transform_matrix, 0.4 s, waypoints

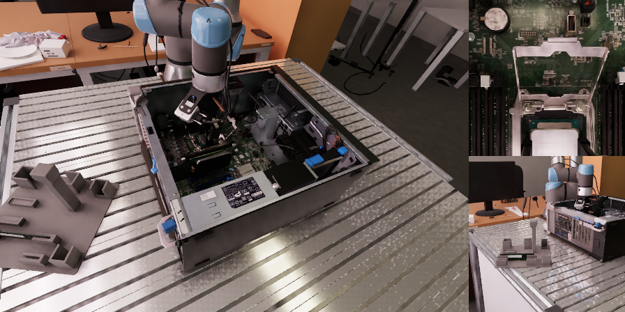R 341 -55 15, 0 -1 -100, 100 -2 0, 42. Camera 782 -260 485, -54 39 -75, 47 88 12
matrix: 0.017 1.000 -0.002 0.341 1.000 -0.017 -0.005 -0.055 -0.005 -0.002 -1.000 0.015; gripper: 0.042

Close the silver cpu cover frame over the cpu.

matrix: 0.018 1.000 -0.001 0.341 1.000 -0.018 -0.005 -0.055 -0.005 -0.001 -1.000 0.027; gripper: 0.057
